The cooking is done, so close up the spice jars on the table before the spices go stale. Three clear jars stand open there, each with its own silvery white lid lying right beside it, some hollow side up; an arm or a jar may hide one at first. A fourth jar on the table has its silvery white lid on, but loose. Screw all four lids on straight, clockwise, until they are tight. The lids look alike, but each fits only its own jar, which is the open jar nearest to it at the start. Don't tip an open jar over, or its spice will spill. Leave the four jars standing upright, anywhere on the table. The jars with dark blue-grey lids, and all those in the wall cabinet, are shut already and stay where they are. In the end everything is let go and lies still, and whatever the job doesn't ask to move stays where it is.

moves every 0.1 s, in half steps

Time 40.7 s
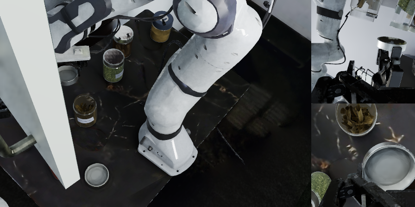C558 R457716400503598482403499476077e540581365 L431710379594500534467529590088e387604304

R486474463490482498490 L536500513
R479464458490482498490 L543502516
R490476481494490498490 L522500510
R496498482496494499490 L509498503
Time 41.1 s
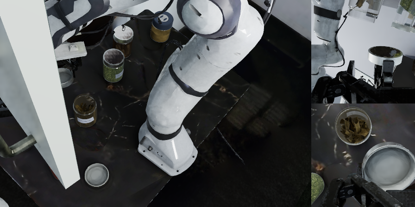C558 R454711393506597477407498465077e540581365 L437710381594500534467529590088e389604306

R494506475496492499490 L510500502
R490506471496492499490 L516500504
R491502479496494499490 L511500506
R494502487496496499490 L507500505
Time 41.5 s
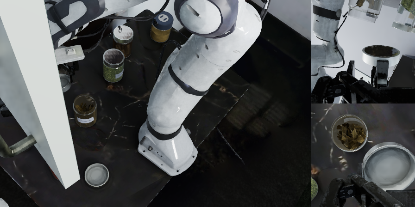C558 R453712388508596475408498460077e539581365 L439710382594500535467529590088e390604306

R497502490 L504500501
R495504490498496499490 L506500502
R496504488 L506500502
R497504490 L506500502
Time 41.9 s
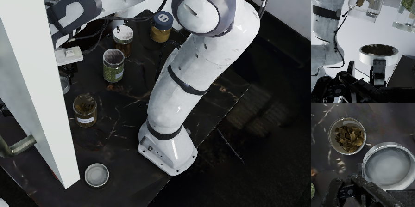C558 R452712386509596474409497458077e537581366 L440710382594500534467529590088e390604306

R498506495498498499490
R497510497498496499490
R497508497
hold
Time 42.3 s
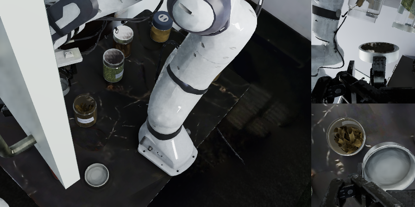C558 R452714386510596473410498456077e535581366 L440710382594500535467529590088e390604306

hold
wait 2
L515502506
L529504513
L541504517
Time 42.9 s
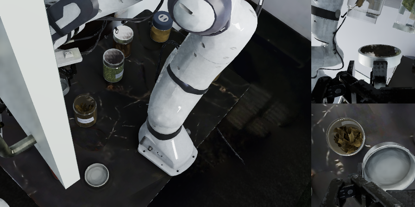C558 R452714385510596473410497456077e536581366 L444710384594500535467529590088e392604307

L537502516
L527502512
L520502510
L518502509
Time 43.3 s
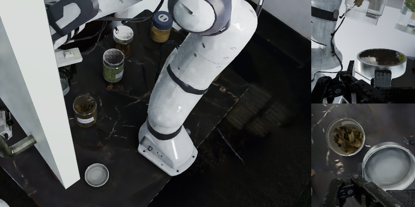C558 R452714385510596473410497456077e536581366 L450710386594500535467529590088e393604308

L514500507
L514502507
L513502505
L511502504
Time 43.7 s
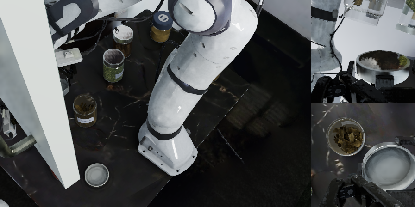C558 R452714385510596473410497456077e536581366 L453710387594500535467529590088e394604309

L509502505
L509500505
L507500505
L503502503
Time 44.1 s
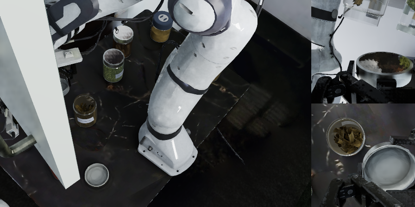C558 R452714385510596473410497456077e536581366 L454710388594500535467529590088e395604309

hold
hold
L499500502500500500460
L499500502500500500460
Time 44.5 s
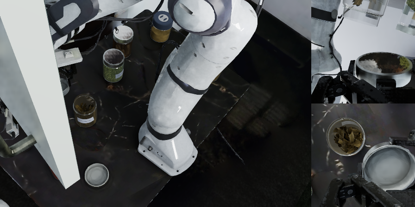C558 R452714385510596473410497456077e536581366 L454710388594500535467529590086e395604310

L500500500500500500460
L499500502500500500460
L499500502500500500460
L499500502500500500460
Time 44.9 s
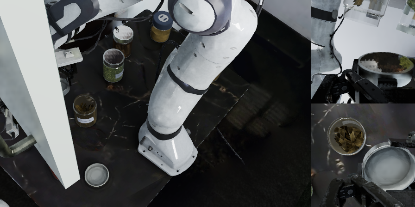C558 R452714386511596474410498456077e536581366 L454710387594500535467529590077e395604310

R499500497500500500514
R499498497500500500510
R496476505500500500510
R494454515500500500505
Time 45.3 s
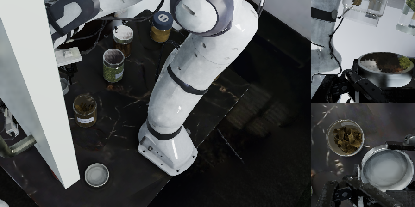C558 R451711385510596473410497456088e537581366 L454710388594501535467529590077e395604309

R510440529
R534444536
R528468527
R530478522504498501500 L498500499458500482490
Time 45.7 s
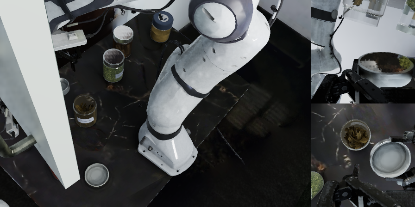C558 R455700390510596473410497456087e546581363 L454710388594500535468536587077e395604310

R538484523508498501500 L500500500413500466490
R534484517512500502500 L499498502406500465490
R517492506508500503500 L499498502445500482490
R502506501510498502500 L500498500441500480490
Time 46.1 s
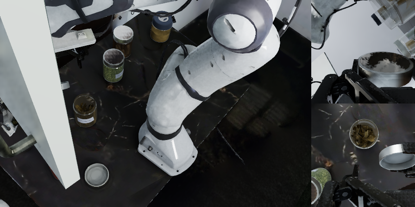C558 R459697391508597478410497456087e554583359 L454711388594500535480583553077e394604310

R501508503514500503500 L501500498412500467490
R504502500518500504500 L498498499404500465490
R506502500511500504500 L499496502444502479490
R506502502509500503500 L500496500442502479490
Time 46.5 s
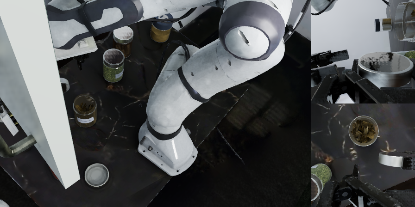C558 R460698390505599486410498456087e558584357 L454711388594500535498600506077e395604310

R503504503514500503500 L501498498410500467490
R504502500518498504500 L499498497406500465490
R506502500511498504500 L500498500444500479490
R506502502509500503500 L500498500441502480490
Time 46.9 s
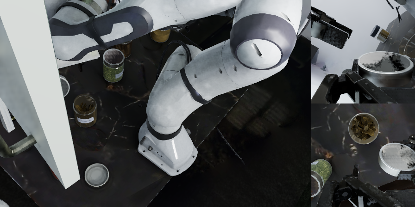C558 R460698389502600495410499456087e562585353 L454711388594499535521581445077e395604310

R503502503510500502500 L501498498412500467490
R504502501512500502500 L500498500404500465490
R505502504506500502500 L500498500442500479490
R485514501 L500498500441502480490
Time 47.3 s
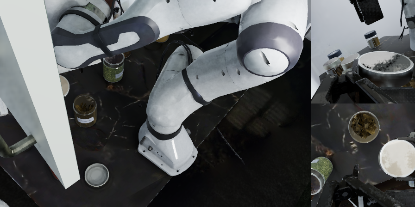C558 R460698389500600500410500456087e565587352 L454711388594499535533540414077e395604310

R464524493 L499498497411502469490
R453538489 L499498497445502482490
R462538492 L499496497487500495490
R475528497 L501500498
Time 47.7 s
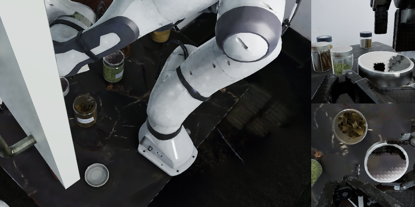C558 R452705386500600500410500456087e553583356 L454711388594500535535500406077e396604310

R489526500
R497526503
R500528504
R500520506
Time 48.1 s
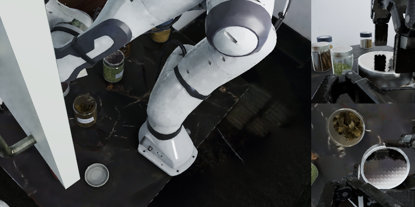C558 R452709386500600500410500456087e549582357 L454711388594500535535500406077e396604310

R500516504
R500516504
R500518504
R500514506
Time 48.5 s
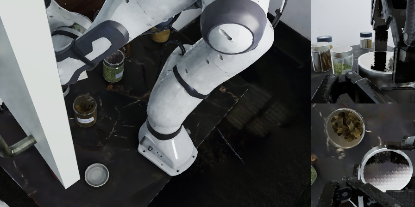C558 R452712385500600499410500456087e547582358 L454711388594500535535500406077e396604310

R500512506
R500512506
R500508506
R500504506
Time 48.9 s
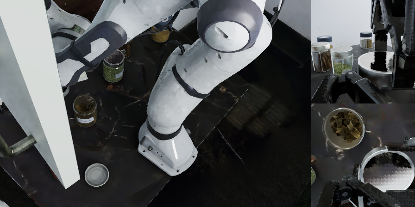C558 R451714385500600499410500456087e546582359 L454711388594500535535500406077e396604310

R500502506
R500502506
R500502506
R500502506
R500502506
R500502504
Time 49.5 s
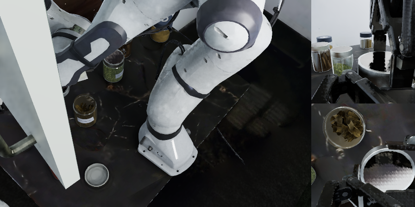C558 R452714386500600500410500456087e545582359 L454711388594499535535500406077e396604310

hold
hold
R499500502500500500460
R499500502500500500460
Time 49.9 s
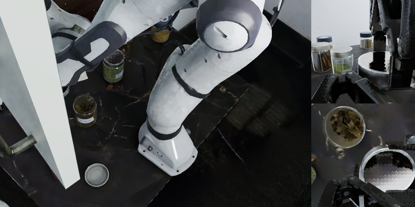C558 R452714386500600500410500456081e545582359 L454711388594500535535500406077e396604310

R500500500500500500460
R501500498500500500460 L503496499
R501500498500500500460 L503496499
R501500498500500500460 L503496499
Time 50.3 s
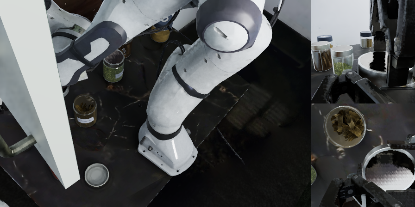C558 R452714386500600500410500456077e545582359 L454711388594500535535500406077e396604310

L503496499
hold
hold
R504492501500494500490 L502498501500502500514
R509482503500490500490 L502498501500502500511
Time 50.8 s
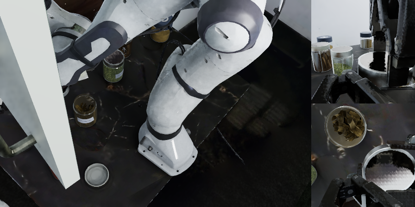C558 R452713387500600500411500454077e547582358 L454710388594499535535500406079e396604310

R512456502500478500490 L483500494500502500511
R513438499500472500490 L462508486497500501506
R525432490500468500490 L446516478497498503500
R536440488498466499490 L450522475497500508500
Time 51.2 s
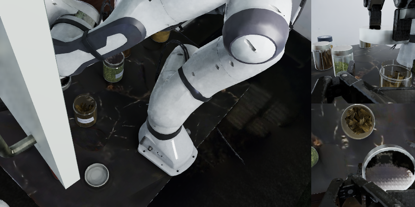C558 R455701386500600501423501436077e559584355 L448711385594500535535500406088e395603309

R531464490498476499490 L470520483498500506500
R543484488498478499490 L502534490496502511500
R559496484501470498490 L528554489494502515500
R567500480500470500490 L540566489493502519500
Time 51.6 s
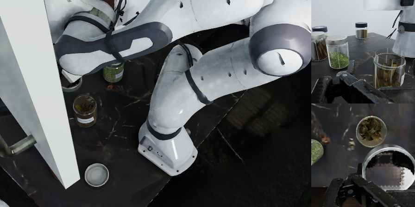C558 R465697383501600501438501422077e572589354 L450717382594508532532500405088e396603309

R558504481499474502490 L535566492493500519500
R534514489497482501490 L529564491493500519500
R519514494498488499490 L526556493494500515500
R508506496500494500490 L512538496497500509500
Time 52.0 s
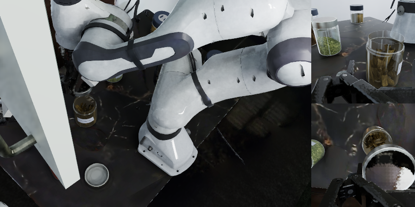C558 R472699381501600501448501415077e582594353 L457728380593519530531500405088e399604312

R505504498500482500490 L505530498499500508500
R503502499499466502490 L505530498498500510500
R503504497497440501490 L513536494497500509500
R501502498498428499490 L512532496497500509500
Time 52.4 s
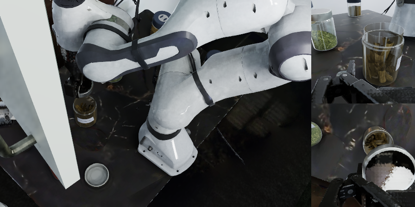C558 R472700381500600501479501402077e583595357 L460732379593524529530500405088e400605314

R501500498498436499490e507502528 L505528498497500508500
R500500500498464499490e504502512 L500518500
R502500501498456499490 L500518500
R503500499498430499490 L498522499498498506500
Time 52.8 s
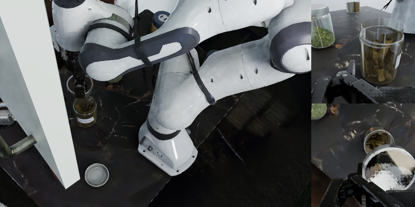C558 R472700381501600501520501402077e584595361 L462734378592526529530500405088e401605315

R501500498498432499490 L501522498498498506500
R503498499498446499490 L502518501
R503498499498452499490 L498516499499500504500
R503498499498430499490 L496518499
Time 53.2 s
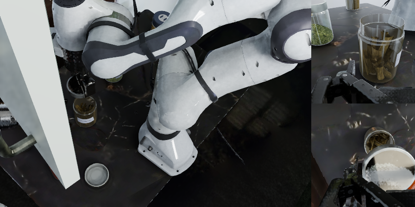C558 R472700381501600501562501421077e585596368 L463736378592528529530500405088e402606316

R503500499498408499490 L498516499
R503500499496446500490 L497514501
R503500499497490501490 L495512502
L493512502
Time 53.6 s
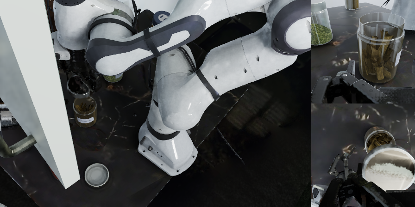C558 R472700381500600500583500444077e587597373 L463736378592528528530500404088e402606316

L494512500
L494512500
L494510500
L494510500
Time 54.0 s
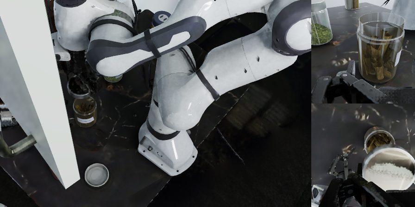C558 R472700381500600501583500444077e587597373 L463737378592528528530500404088e402606316

L494510500
L494510500
L494510500
L496508500
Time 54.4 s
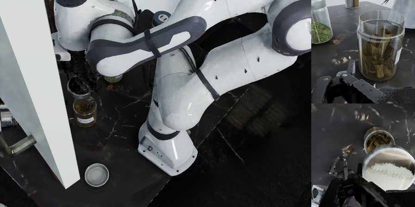C558 R472700381500600500583500444077e587597373 L463737378591529528530500405088e402606316

L497506501
hold
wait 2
L515506506
L533512510
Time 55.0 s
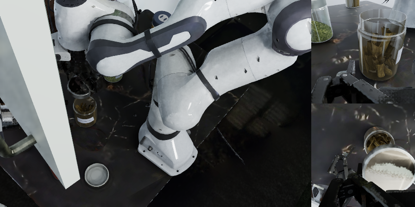C558 R472700381500600500583500444077e587597373 L465738378591529529530500405088e402607317

L545516512
L540514513
L527510512
L520508510
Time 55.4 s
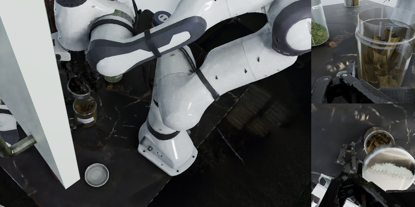C558 R472700381500600500583500444077e587597373 L472741380591529529530500405088e404610320

L517506506
L516506504
L515504506
L513506505
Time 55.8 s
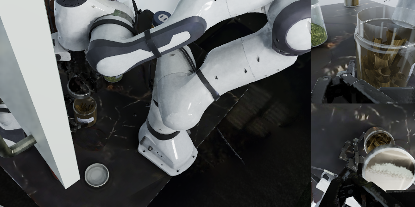C558 R472700381500600500583500444077e587597373 L475742381591529529530500405088e405611322

L511504504
L509504503
L511502506
L507502505
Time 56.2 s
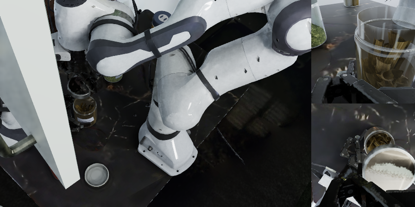C558 R472700381500600500583500444077e587597373 L477743382591529529530500405088e405612323

hold
hold
hold
L498500499499500502460
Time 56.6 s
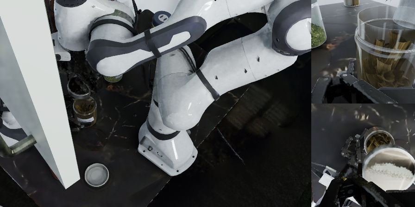C558 R472700381500600500583500445077e587597373 L477743383591529529530500405087e405612323

L501500498499500502460
R489514500 L484492498499500502460
R481528499 L465486496500500500460
R467550498 L451486495500500500460
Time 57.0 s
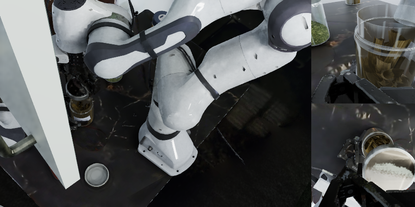C558 R470704381500600500583500445077e582594374 L473742383591531529531500405081e405611322

R462554499 L456492492501502498460
R468542499 L472496494
R474530501 L484498498
R478526501 L487502500
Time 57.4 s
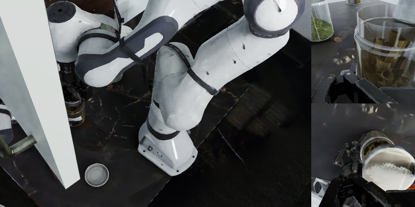C558 R465712381500600500583500445077e568587374 L467742382591530529530501405081e402611320

R481530499 L488504498
R483524500 L490502498
R485516499 L494500500
R487512500 L496500500
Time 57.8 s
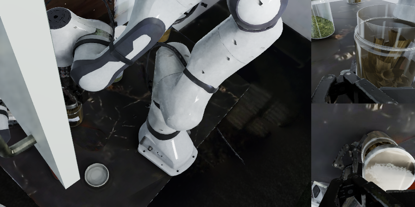C558 R462716380500600501583500445077e560584375 L465743382591530529530500405081e401611321

R488514498
R489514500 L496500499
R492512499
R492510499
